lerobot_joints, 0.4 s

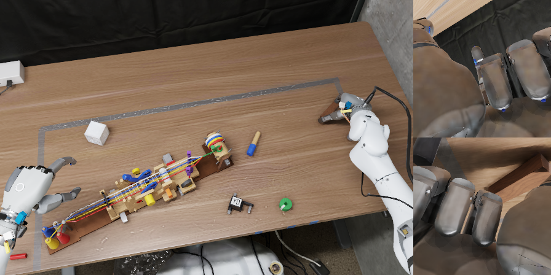R joints -38 -43 -19 -79 -29 -33 22, 633 -461 12, 11 18 -98, -60 80 8, 89, tips -75 -112 232, -75 -219 232, -30 -145 134, -9 -147 131, 10 -153 122. L joints 93 66 -23 -95 30 -38 22, 468 340 227, 45 -43 -78, 86 -3 51, 57, tips -68 135 226, -67 204 227, -30 153 127, -9 155 123, 10 161 115. Camera 47 80 1131, 46 -9 -88, -19 -98 0
{"right_j1.pos": -38.0, "right_j2.pos": -43.1, "right_j3.pos": -19.0, "right_j4.pos": -78.5, "right_j5.pos": -28.7, "right_j6.pos": -32.8, "right_j7.pos": 22.3, "right_grip.pos": 93, "right_thumb_x.pos": -75.2, "right_thumb_y.pos": -112.1, "right_thumb_z.pos": 232.1, "right_index_x.pos": -74.6, "right_index_y.pos": -219.3, "right_index_z.pos": 231.8, "right_middle_x.pos": -30.0, "right_middle_y.pos": -144.6, "right_middle_z.pos": 134.2, "right_ring_x.pos": -8.9, "right_ring_y.pos": -146.8, "right_ring_z.pos": 130.5, "right_little_x.pos": 10.0, "right_little_y.pos": -153.5, "right_little_z.pos": 122.4, "left_j1.pos": 93.1, "left_j2.pos": 66.2, "left_j3.pos": -23.2, "left_j4.pos": -94.8, "left_j5.pos": 29.9, "left_j6.pos": -38.2, "left_j7.pos": 21.8, "left_grip.pos": 60, "left_thumb_x.pos": -67.6, "left_thumb_y.pos": 135.0, "left_thumb_z.pos": 225.5, "left_index_x.pos": -66.8, "left_index_y.pos": 203.9, "left_index_z.pos": 226.6, "left_middle_x.pos": -29.8, "left_middle_y.pos": 152.9, "left_middle_z.pos": 127.1, "left_ring_x.pos": -9.1, "left_ring_y.pos": 154.9, "left_ring_z.pos": 123.3, "left_little_x.pos": 10.4, "left_little_y.pos": 160.5, "left_little_z.pos": 115.1}

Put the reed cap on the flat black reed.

{"right_j1.pos": -37.5, "right_j2.pos": -42.7, "right_j3.pos": -19.4, "right_j4.pos": -77.6, "right_j5.pos": -29.0, "right_j6.pos": -32.6, "right_j7.pos": 22.1, "right_grip.pos": 45, "right_thumb_x.pos": -72.1, "right_thumb_y.pos": -121.0, "right_thumb_z.pos": 233.8, "right_index_x.pos": -71.0, "right_index_y.pos": -210.9, "right_index_z.pos": 233.8, "right_middle_x.pos": -29.9, "right_middle_y.pos": -144.5, "right_middle_z.pos": 134.2, "right_ring_x.pos": -9.0, "right_ring_y.pos": -146.8, "right_ring_z.pos": 130.5, "right_little_x.pos": 10.0, "right_little_y.pos": -153.5, "right_little_z.pos": 122.4, "left_j1.pos": 93.1, "left_j2.pos": 66.2, "left_j3.pos": -23.2, "left_j4.pos": -94.8, "left_j5.pos": 29.9, "left_j6.pos": -38.2, "left_j7.pos": 21.8, "left_grip.pos": 63, "left_thumb_x.pos": -67.6, "left_thumb_y.pos": 135.0, "left_thumb_z.pos": 225.5, "left_index_x.pos": -66.6, "left_index_y.pos": 203.3, "left_index_z.pos": 226.6, "left_middle_x.pos": -29.8, "left_middle_y.pos": 152.9, "left_middle_z.pos": 127.1, "left_ring_x.pos": -9.0, "left_ring_y.pos": 154.7, "left_ring_z.pos": 123.5, "left_little_x.pos": 10.3, "left_little_y.pos": 160.5, "left_little_z.pos": 115.1}
